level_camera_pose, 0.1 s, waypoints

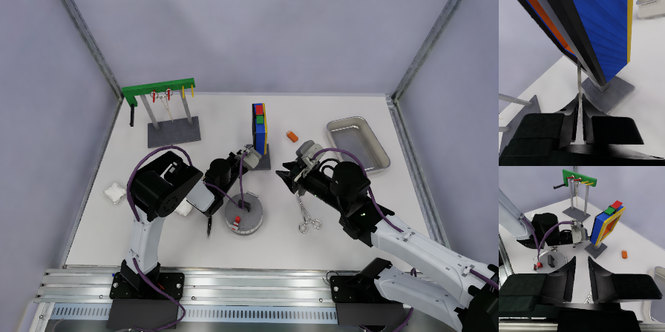R 84 638 378, -73 14 67, 66 -7 74, 24. L -28 795 536, 48 11 87, 74 48 -47, 4. Camera 854, -1 85 52, 100 1 0
R521660344427514567566493574024 L493699384548511587574548453004

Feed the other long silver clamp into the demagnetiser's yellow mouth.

L486692377549516586575544450000
